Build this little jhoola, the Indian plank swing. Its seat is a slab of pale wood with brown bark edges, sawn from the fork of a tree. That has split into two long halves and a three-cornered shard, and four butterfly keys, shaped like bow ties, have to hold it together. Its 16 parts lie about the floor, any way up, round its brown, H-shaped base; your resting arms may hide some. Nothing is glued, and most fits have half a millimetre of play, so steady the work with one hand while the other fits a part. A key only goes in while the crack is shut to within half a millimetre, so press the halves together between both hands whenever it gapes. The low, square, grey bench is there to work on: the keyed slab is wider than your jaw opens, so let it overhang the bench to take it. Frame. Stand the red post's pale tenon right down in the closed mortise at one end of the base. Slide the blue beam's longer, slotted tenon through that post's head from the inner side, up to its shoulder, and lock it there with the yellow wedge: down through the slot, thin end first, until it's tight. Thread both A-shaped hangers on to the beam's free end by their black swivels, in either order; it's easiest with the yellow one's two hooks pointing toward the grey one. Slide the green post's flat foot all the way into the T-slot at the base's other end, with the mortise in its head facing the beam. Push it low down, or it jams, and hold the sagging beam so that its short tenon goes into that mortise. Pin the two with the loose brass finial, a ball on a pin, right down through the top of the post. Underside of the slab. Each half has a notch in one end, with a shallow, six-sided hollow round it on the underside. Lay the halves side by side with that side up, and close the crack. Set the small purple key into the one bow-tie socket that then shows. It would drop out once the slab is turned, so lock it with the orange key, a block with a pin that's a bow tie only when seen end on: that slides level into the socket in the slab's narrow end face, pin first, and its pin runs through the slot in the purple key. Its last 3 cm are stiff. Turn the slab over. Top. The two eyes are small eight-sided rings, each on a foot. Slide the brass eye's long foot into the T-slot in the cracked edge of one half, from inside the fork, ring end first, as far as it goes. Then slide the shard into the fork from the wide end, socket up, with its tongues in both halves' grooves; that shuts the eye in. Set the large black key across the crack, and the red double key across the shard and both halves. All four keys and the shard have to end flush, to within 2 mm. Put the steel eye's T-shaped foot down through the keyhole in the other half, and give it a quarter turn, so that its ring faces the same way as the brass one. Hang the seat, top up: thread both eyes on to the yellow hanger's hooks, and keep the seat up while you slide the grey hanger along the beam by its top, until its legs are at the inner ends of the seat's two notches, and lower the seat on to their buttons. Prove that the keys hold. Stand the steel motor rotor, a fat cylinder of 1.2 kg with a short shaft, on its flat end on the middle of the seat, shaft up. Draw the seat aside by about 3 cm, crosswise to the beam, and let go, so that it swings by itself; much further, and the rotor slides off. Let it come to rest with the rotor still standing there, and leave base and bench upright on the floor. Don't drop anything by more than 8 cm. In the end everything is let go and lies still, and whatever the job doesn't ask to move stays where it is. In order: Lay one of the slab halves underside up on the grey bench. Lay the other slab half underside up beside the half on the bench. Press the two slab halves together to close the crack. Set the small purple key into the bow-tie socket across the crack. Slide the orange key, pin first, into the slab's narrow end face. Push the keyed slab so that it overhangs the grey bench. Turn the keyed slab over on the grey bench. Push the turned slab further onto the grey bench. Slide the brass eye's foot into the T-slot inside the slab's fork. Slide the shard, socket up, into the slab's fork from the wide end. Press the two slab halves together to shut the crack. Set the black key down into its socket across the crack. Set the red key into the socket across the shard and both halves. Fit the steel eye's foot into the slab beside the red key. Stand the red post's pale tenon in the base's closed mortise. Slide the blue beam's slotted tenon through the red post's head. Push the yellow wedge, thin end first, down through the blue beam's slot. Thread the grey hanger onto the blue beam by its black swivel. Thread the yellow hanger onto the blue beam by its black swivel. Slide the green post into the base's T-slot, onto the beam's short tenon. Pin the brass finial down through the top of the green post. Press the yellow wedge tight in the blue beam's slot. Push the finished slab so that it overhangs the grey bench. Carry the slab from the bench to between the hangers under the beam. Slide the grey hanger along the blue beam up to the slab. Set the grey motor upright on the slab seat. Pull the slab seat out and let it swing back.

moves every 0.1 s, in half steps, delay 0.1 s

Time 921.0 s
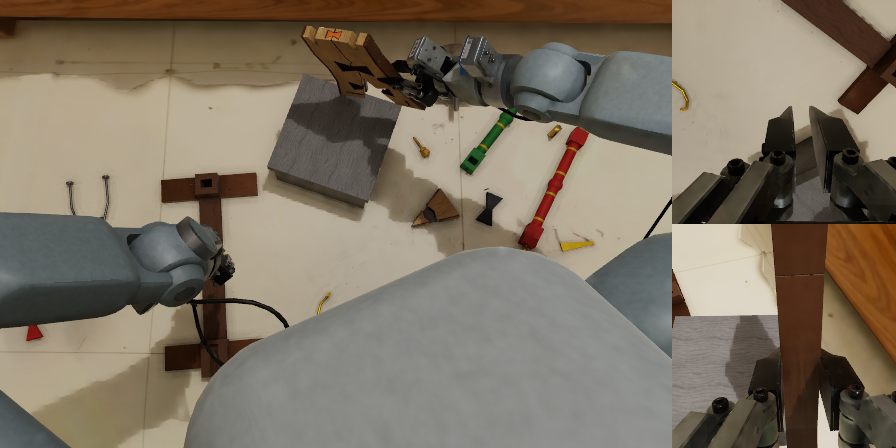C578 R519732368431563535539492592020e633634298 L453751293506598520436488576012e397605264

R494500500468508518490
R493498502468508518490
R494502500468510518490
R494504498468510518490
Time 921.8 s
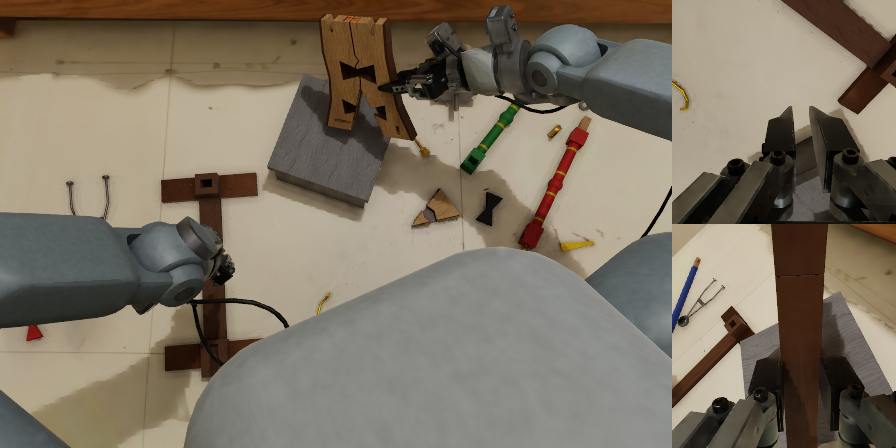C578 R520735364419557515546545576020e631638300 L453751293506598520436488576012e397605264

R498516489467512520490
R499516485469512520490
R499520485469512520490
R501522481467512520490
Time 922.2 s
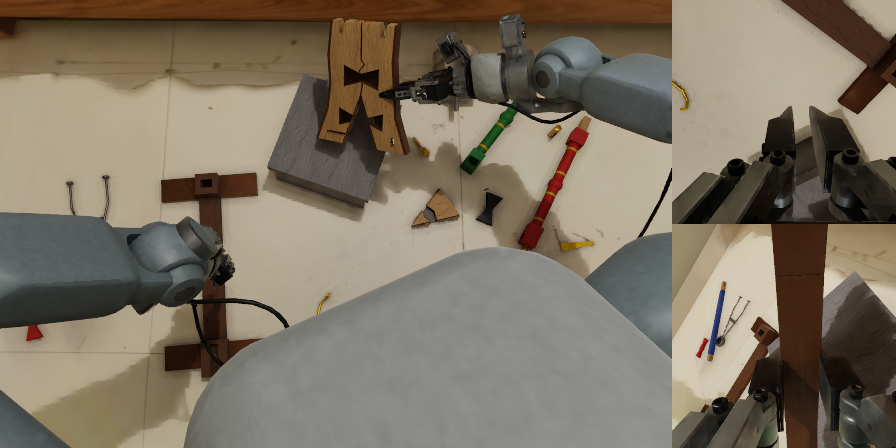C578 R520739362413548510544568559020e629643301 L453751293506598520436488576012e397605264

R501526479469514520490e489540489
R501526479469514520490e490544486
R502528477468516522490
R501528479470516523490
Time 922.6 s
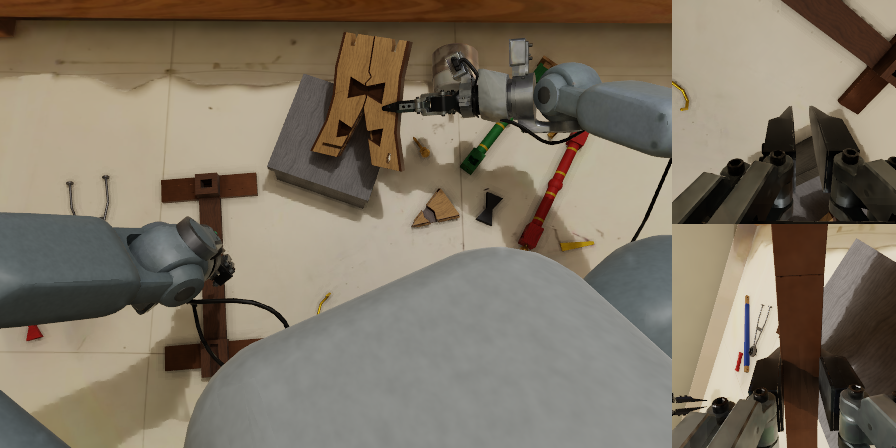C578 R522744357408538509538585537020e626651299 L453751293506598520436488576012e397605264

R505536474471516521490
R506540472469518520490
R507540470471516519490
R504536472477514515490
